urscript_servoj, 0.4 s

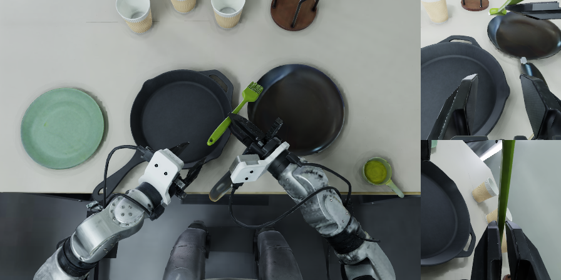R joints -26 -33 24 -21 -15 8 22, 334 -9 154, 69 72 -10, 46 -33 83, 6. L joints -19 55 -6 -43 -73 52 14, 276 61 130, 68 -60 -42, -64 -77 4, 37. Camera 149 8 865, 20 3 -98, 0 -100 -3
servoj([-0.4561, -0.5691, 0.4205, -0.3720, -0.2631, 0.1467, 0.3753]) # right
rq_move(238) # right
servoj([-0.3341, 0.9592, -0.0994, -0.7568, -1.2694, 0.9072, 0.2389]) # left
rq_move(139) # left

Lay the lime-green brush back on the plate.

servoj([-0.5340, -0.5144, 0.5202, -0.2385, -0.4279, 0.1245, 0.2786]) # right
rq_move(255) # right
servoj([-0.2776, 0.9952, 0.0163, -0.6797, -1.2231, 0.8228, 0.1005]) # left
rq_move(142) # left
